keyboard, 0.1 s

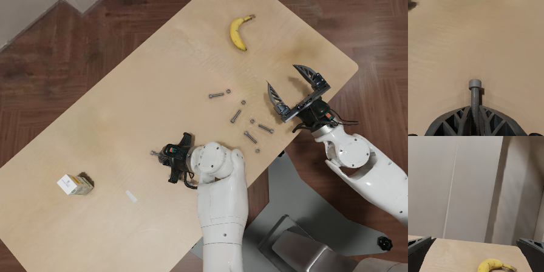R 206 710 323, -62 -11 78, 78 -16 60, 79. L -138 870 141, -69 70 20, 29 1 96, 7. Camera 892, -1 97 23, 100 1 0

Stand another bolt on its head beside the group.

L> d4 r18 s3 k4 e5 j1 x7
